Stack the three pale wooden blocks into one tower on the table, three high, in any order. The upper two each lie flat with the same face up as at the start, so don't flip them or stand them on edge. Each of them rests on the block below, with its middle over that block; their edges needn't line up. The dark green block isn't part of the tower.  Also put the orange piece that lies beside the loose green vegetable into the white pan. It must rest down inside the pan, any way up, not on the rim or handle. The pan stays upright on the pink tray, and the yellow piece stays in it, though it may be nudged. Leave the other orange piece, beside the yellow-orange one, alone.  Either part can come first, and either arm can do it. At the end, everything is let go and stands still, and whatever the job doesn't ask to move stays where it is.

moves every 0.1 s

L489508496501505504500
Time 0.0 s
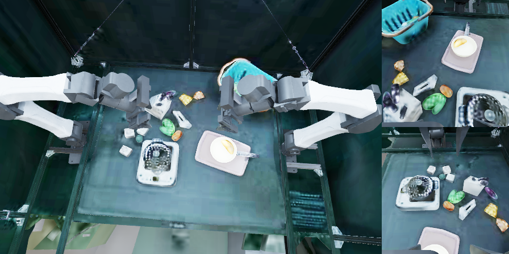C566 R524673335425566507510500600074 L467680340570571503503500400074

L478516492502510508500
L459530487503516515500
L442546482504521522500
L430559479504524528500
L426563476504526530500
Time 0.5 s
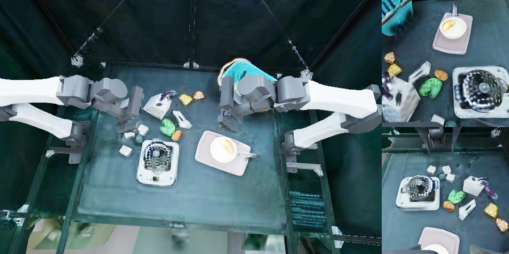C566 R524673335425566507510500600074 L455688337561579495486505401074

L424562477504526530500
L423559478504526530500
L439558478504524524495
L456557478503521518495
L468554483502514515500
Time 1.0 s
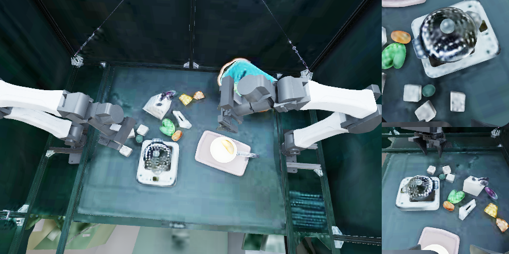C566 R524673335425566507510500600074 L434709328535593486457503410069

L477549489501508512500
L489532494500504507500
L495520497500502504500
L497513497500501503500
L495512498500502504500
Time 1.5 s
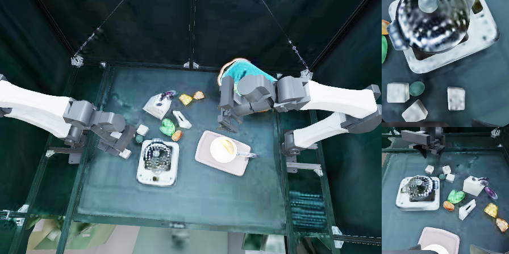C566 R524673335425566507510500600074 L432716326532594486454502411069

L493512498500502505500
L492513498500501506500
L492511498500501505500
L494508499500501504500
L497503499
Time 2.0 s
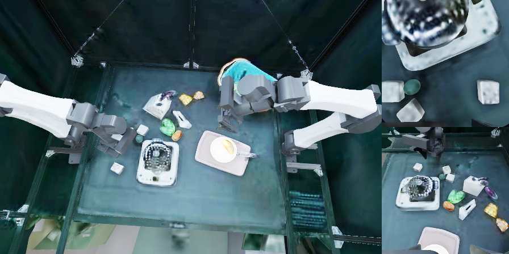C566 R524673335425566507510500600074 L430719326528595486453500412069

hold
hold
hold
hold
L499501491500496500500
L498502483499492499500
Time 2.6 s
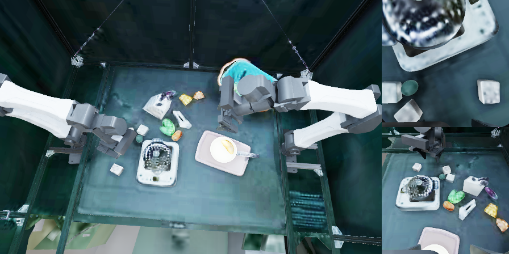C566 R524673335425566507510500600074 L430719325527595485452500412069

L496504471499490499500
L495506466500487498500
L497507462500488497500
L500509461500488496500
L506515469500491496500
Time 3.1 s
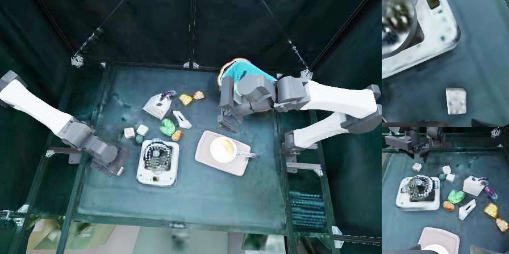C566 R524673335425566507510500600074 L425722307526595483452497412069

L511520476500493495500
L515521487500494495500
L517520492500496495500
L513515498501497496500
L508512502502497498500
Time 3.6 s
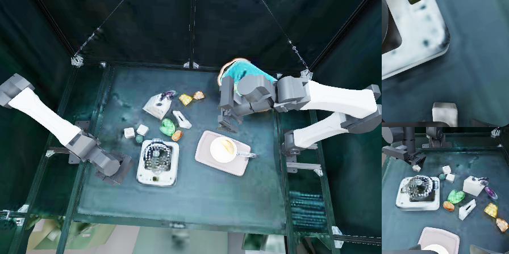C566 R524673335425566507510500600074 L427731302525595483453497412069

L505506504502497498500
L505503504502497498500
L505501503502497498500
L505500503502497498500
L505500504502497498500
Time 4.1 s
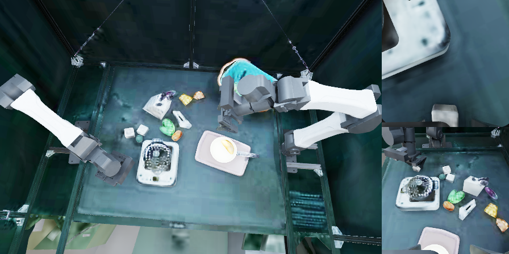C566 R524673335425566507510500600074 L427732302525596484453497412069

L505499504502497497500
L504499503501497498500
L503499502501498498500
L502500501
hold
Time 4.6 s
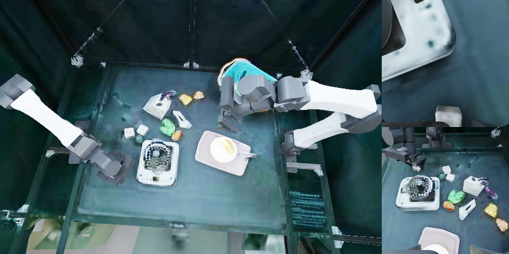C566 R524673335425566507510500600074 L428732303528595486455500410069

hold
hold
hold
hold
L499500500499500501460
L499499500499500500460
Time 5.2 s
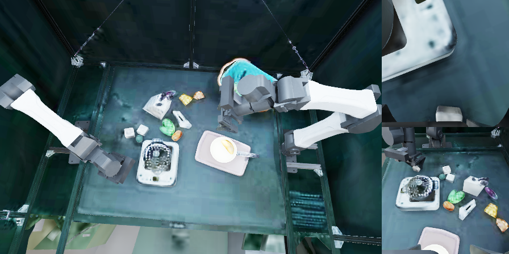C566 R524673335425566507510500600074 L428732303528595486456500410055

L499499500499500500463
L499499499499500500485
L499500500499500501489
L499500500499500501489
L499499499499500500489
L496490505501502502490
L492481511503504505490
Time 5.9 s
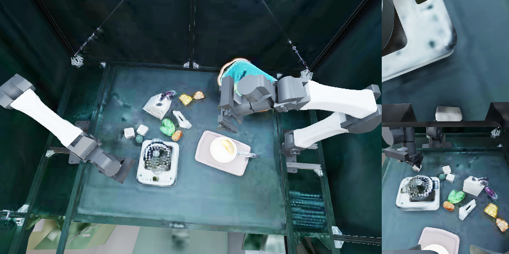C566 R524673335425566507510500600074 L428732303528595486456500410030

L502472527502507504490
L515464540500510502490
L529465552499511499490
L532470556499513499490
L531475558500513500490
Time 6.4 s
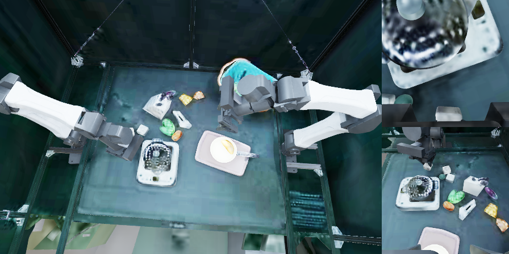C566 R524673335425565507510500600074 L437721323529595486457500409029

L531479558500512501490
L531486558500510501490
L532491557500508500490
L530506544500506498490
L529518532501505496490
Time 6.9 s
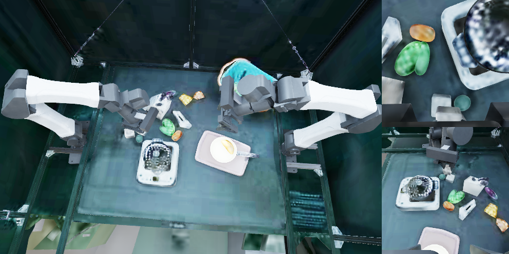C566 R524673335425565507510500600074 L449718345530595487459501409029

L515523514500504499490
L504523504499503501490
L499516500499502502490
L499510500499502502490
L504505502
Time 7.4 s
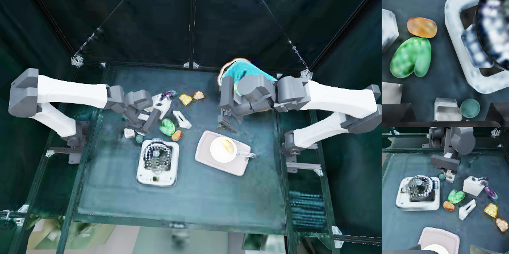C566 R524673335425565507510500600074 L450725347528595486457500410029

L504504502
L504504502
L503504502
L503503502
L503500501
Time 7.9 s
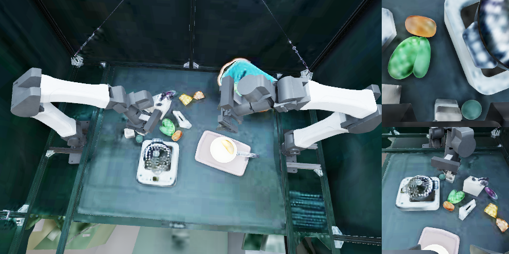C566 R524673335425565507510500600074 L450726348527595486456499410029

L503499501
L503498501
L503498501
L502498501
L502498501
L503497500
L502498500
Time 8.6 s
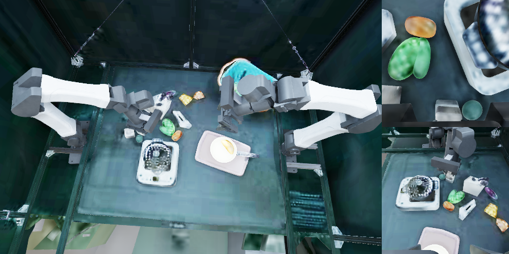C566 R524673335425565507510500600074 L451726348527595485455499411029

L502498500
hold
hold
L500500500500500500523
L500500500500500500523
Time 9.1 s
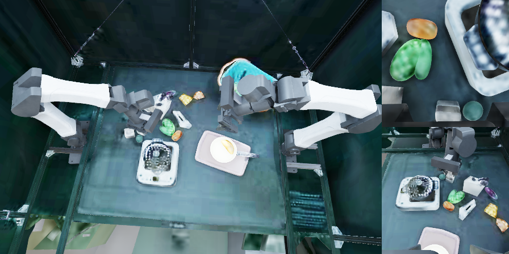C566 R524673335425565507510500600074 L451726348528595486455499411044

L499500500500500500518
hold
hold
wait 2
L493489498499496503510
L486478497499493505510
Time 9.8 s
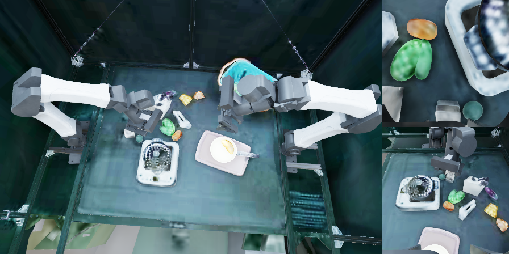C566 R524673335425565507510500600074 L451725348527595485456499410060

L478469496499478505508
L469465495500465504500
L456470494501456504506
L447478493501453506500
L449491493501455504505
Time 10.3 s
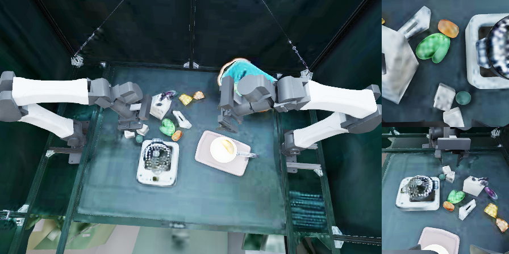C566 R524673335425565507510500600074 L446712348535594495489499401069

L452502492500458502500
L462519493500474504500
L470531494500489507500
L480528497501496507500
L489518499502498504500
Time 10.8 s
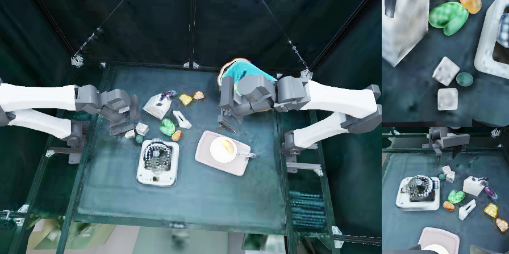C566 R524673335425565507510500600074 L433717346531595503517497402071

L497508501
L498506501
L496506500
L495506500
L494505500
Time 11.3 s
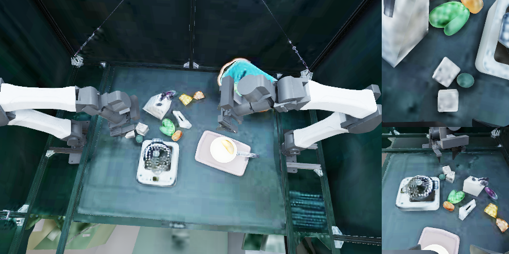C566 R524673335425565507510500600074 L433718346531595504518499402071

L496503501
L498501501
hold
hold
hold
L507506500500503497500
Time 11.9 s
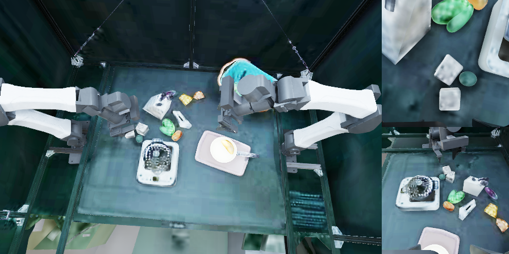C566 R524673335425565507510500600074 L432719346530595506519500402071

L514512500500506495500
L517521500500506496500
L518526500500505497500
L516527500500504499500
L514524500499504499500
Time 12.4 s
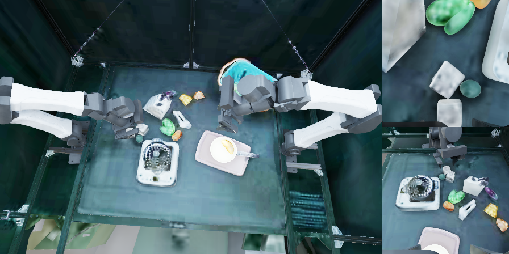C566 R524673335425565507510500600074 L435728346532594506517500401071

L508518500499503500500
L503515499498503502500
L500510498498503503500
L499507498498503503500
L499505499499503502500
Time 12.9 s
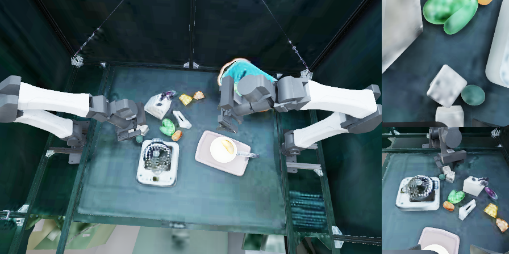C566 R524673335425565507510500600074 L436731346532595506517500401071

L499505499499503502500
L499505498499503502500
L499505498498503502500
L499504498499503502500
L499502498
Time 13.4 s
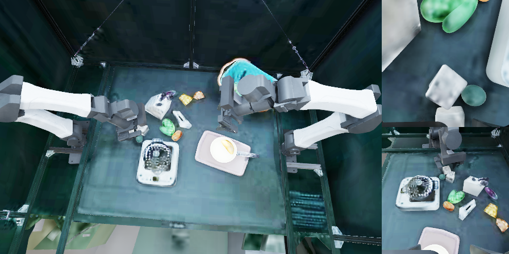C566 R524673335425565507510500600074 L436732346531595505515500401071

hold
hold
hold
hold
hold
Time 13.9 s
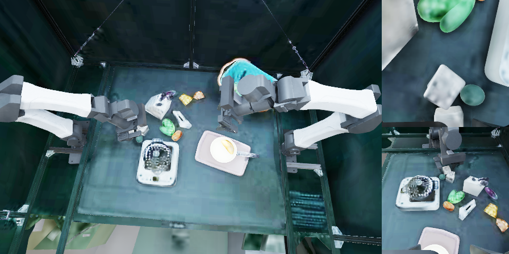C566 R524673335425565507510500600074 L436732346531595504514500401071

L500500500500500500460
L500500500500500500460
L500500500500500500465
L500500500500500500487
L500500500500500500489
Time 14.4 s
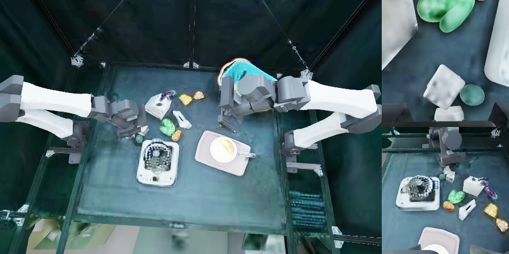C566 R524673335425565507510500600074 L436732346531595504514500401033

L500500501500499500490
L500500500500500500490
L492490499499500504490
L485480498498500507490
L483459497498500508490
L486439498499500506490
L508426503500499500490
L523425506501499497490
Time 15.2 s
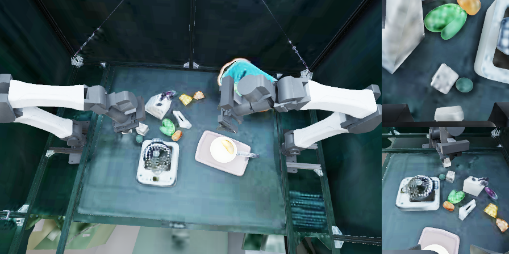C566 R524673335425565507510500600074 L438715346529596503514499401033

L541458510501499495490
L552493512501499495490
L536525509
L527533507501499496490
L512526504501499496490
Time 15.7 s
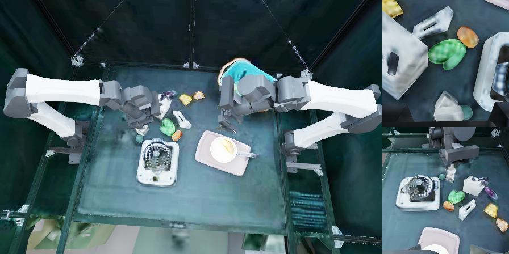C566 R524673335425565507510500600074 L451715349531595504514499401033

L498523501500499500490
L498513501
L500506501
L503501502
L503500502
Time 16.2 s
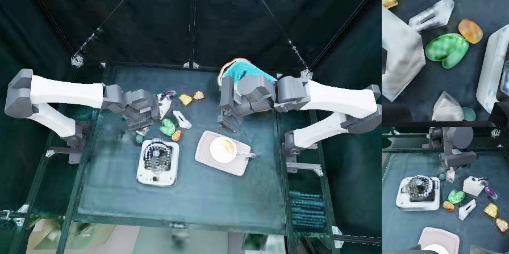C566 R524673335425565507510500600074 L450720348529596504514499401033

L502500502
L501500502
hold
hold
hold
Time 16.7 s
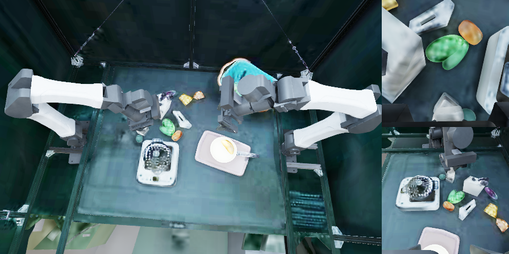C566 R524673335425565507510500600074 L451720348530595504514499401033

hold
hold
L500500500500500500524
L500500500500500500524
L500500500500500500518
hold
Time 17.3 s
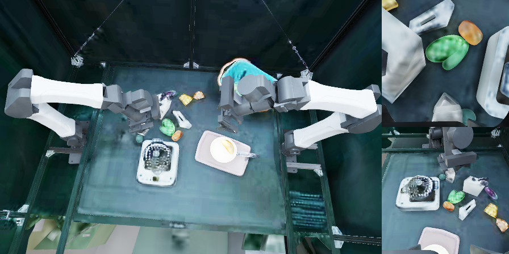C566 R524673335425565507510500600074 L451720348530595504514499401057

hold
hold
hold
R492508501498501499500 L493489499500500502517
R484517502497503498500 L486479497499500505517
R472535505494505495500 L467465493499500507507
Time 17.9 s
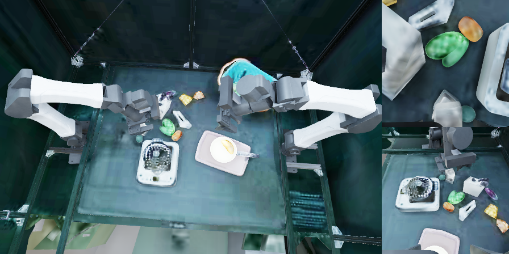C566 R522674336425566508511500599074 L449719348527596503514499401075

R462552508492508491500 L452451490499500506500
R459567510490509487493 L455450491500500500500
R459573508489509485493 L464457493501500495500
R463573507489509485500 L478474496501500496500
R464570505488509485500 L487486498
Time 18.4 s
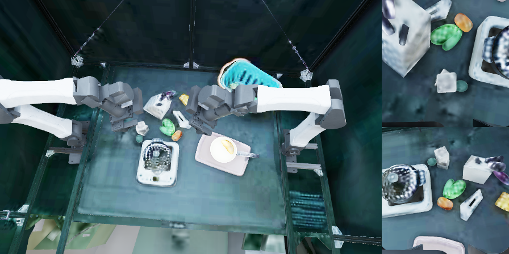C566 R509701341442581508522506597068 L438705346532595504514500401074

R458560505489509490495 L491493499
R451552506490509494495 L492495499
R459542504494506498500 L493495499
R470537502496503499500 L493495499
R484522499497501500500 L494495499
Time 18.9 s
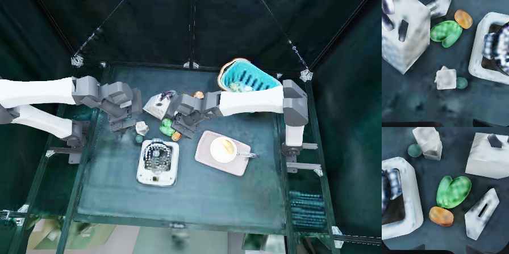C566 R498721343452587507531509595062 L437705346530595504514499401074

R488510499 L497494500
R490503499498501502500 L500494501
R491502498498501502500 L502495501
R493504498 L503496501
R494505498 L502498501
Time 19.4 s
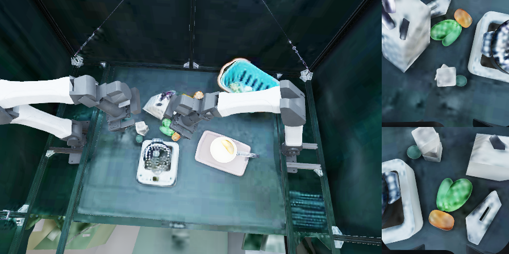C566 R496722344451587507531510595062 L436704346530595504514499401074

R495505498
R497504498
R499503499
hold
hold
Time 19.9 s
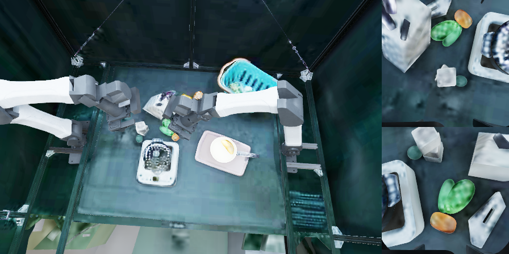C566 R495723343451587506531512594062 L436704346531595504514499401074

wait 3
R496504500500499501500
R491508501
R486514501
R483518501500499502500
R485519500
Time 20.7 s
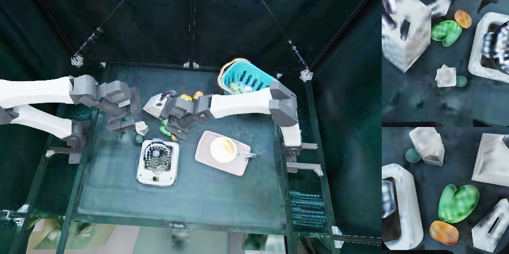C566 R491728343450587505531512594062 L436704346531595504514500401074

R487518500
R489515500500499501500
R489512500
R492508500
R495506499501500500500
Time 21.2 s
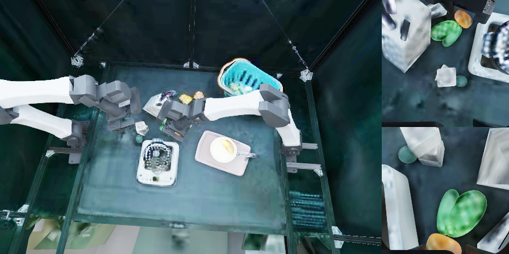C566 R488734344450587505531513594062 L436704346531595504514500401074

R498503499
R499502499
hold
hold
R500501501501500500473
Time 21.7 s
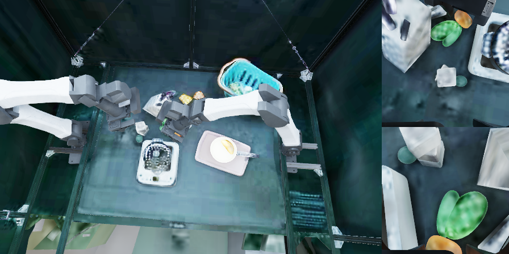C566 R487735344450586505531513594056 L436704346531595504514500401074

R500500502501500500473
R501501501501500499485
R501500501500500499488
R501500501500500499488
R502500500500500499488
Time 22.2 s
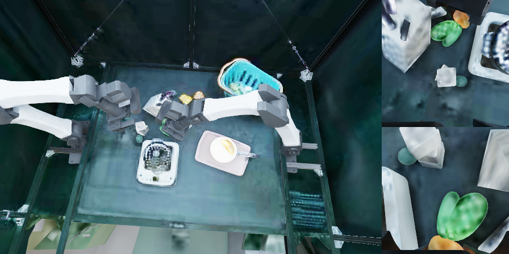C566 R487735344450586505531513594048 L436704346531595504514500401074

R507492497500496498490
R512483495500493497490
R527473487500480498490
R541464480500467500490
R555460473499459501490
R565463469499457501490
